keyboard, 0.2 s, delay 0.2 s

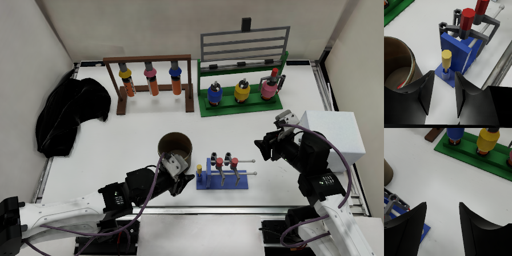R 214 759 426, -52 28 81, 84 -1 54, 46. L -25 806 332, 78 24 58, 60 0 -80, 32. Camera 954, -1 85 52, 100 2 0

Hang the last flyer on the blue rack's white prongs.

R> d4 f1 w24 k1 e8
